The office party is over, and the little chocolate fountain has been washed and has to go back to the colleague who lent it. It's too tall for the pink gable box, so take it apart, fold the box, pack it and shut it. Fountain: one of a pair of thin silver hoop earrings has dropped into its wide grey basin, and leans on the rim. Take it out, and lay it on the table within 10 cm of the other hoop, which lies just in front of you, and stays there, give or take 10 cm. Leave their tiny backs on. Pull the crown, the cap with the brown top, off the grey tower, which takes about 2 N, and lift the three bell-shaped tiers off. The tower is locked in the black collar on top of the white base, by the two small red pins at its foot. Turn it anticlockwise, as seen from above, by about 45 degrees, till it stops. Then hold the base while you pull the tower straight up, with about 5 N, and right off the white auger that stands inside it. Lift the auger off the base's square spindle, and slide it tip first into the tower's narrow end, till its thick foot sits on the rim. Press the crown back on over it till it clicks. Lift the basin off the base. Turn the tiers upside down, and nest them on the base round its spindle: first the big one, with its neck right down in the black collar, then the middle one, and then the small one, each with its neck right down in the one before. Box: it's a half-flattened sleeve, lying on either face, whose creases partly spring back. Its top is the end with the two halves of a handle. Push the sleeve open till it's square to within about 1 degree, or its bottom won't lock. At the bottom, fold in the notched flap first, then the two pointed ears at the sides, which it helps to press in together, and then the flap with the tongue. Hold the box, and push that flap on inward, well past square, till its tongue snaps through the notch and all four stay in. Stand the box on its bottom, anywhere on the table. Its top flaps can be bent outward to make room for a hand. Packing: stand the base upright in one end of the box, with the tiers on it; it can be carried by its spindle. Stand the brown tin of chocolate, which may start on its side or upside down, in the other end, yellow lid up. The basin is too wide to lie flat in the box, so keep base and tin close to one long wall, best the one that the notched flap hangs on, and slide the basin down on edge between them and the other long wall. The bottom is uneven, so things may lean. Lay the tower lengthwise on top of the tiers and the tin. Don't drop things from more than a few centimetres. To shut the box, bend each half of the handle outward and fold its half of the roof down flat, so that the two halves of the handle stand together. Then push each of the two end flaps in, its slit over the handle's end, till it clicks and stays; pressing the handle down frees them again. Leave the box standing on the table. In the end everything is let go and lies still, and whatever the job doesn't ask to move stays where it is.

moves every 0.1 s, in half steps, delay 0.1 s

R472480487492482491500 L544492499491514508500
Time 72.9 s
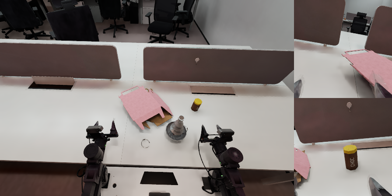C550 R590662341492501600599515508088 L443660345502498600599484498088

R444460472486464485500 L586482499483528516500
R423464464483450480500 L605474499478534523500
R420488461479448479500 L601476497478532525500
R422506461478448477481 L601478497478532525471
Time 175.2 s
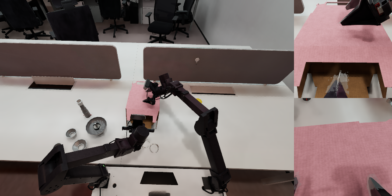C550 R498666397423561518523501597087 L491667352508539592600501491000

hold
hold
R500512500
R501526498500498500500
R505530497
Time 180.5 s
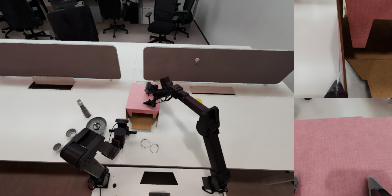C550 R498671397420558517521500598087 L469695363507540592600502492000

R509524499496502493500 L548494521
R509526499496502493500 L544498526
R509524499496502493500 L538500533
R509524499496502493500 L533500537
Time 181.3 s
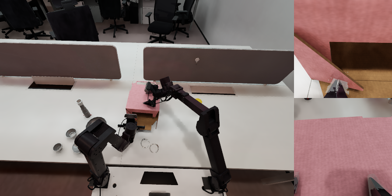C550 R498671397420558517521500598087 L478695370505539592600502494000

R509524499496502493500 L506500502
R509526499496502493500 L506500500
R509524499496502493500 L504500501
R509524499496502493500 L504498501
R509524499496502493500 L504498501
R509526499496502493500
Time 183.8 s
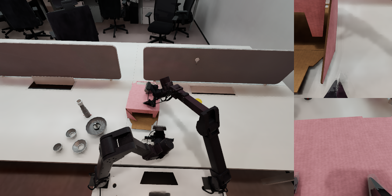C550 R498671397420558517521500598087 L524694352510539592599496490000

R509524499496502493500 L463506547500496508500
R509526499496502493500 L441504534500498508500
R509526499496502493500 L441500522500500506500
R509524499496502493500 L446496525
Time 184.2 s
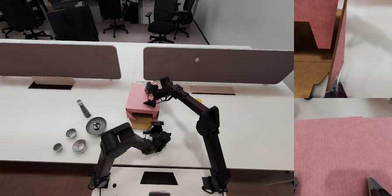C550 R498671397420558517521500598087 L515695360509540591600499491000

R509524499496502493500 L448498532
R509524499496502493500 L454498542
R509526499496502493500 L461498545
R509524499496502493500 L472498544
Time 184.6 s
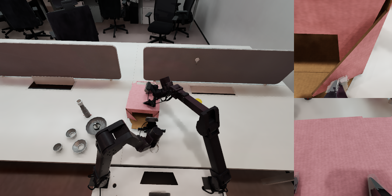C550 R498671397420558517521500598087 L509695366509539591600498491000

R509524499496502493500 L479500540
R509524499496502493500 L473502492501496504500
R509524499496502493500 L467502444501496504500
R509526499496502493500 L462502417501496504500
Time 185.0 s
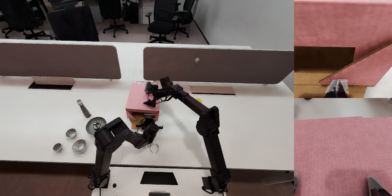C550 R498671397420558517521500598087 L506695366509540591600500490000

R509524499496502493500 L465498416
R509526499496502493500 L453488427501494502500
R509524499496502493500 L445480435501494504500
R509524499496502493500 L435468453501494504500
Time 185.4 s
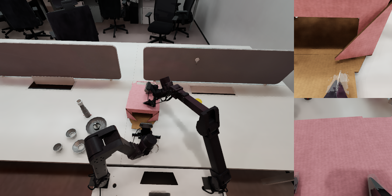C550 R498671397420558517521500598087 L500692351510539592599498490000

R509524499496502493500 L431462466498494506500
R509526499496502493500 L451476483498494508500
R509524499496502493500 L471500491497494510500
R509524499496502493500 L483512495497496510500
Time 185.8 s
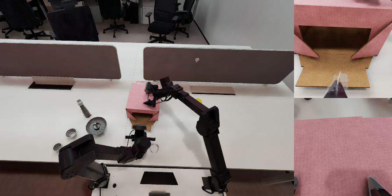C550 R498671397420558517521500598087 L493686347510539592600498490000

R509524499496502493500 L486508498500496506500
R509524499496502493500 L486506498500496506500
R509524499496502493500 L488506498500496506500
R509524499496502493500 L490504499500498506500
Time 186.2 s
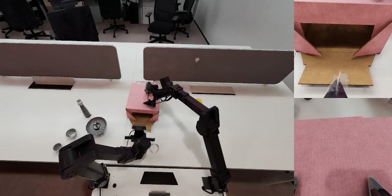C550 R498671397420558517521500598087 L492687347508539592600499492000

R509524499496502493500 L494504500
R509526499496502493500 L496502499
R509524499496502493500
R509524499496502493500
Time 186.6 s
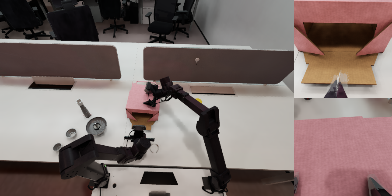C550 R498671397420558517521500598087 L492687347507539592600501492000

R509524499496502493500
R509526499496502493500
R509526499496502493500 L499536498489500501500
R509524499496502493500 L499570496479498500500
R509526499496502493500 L502578499479500500500
R509526499496502493500 L505564504484500497500
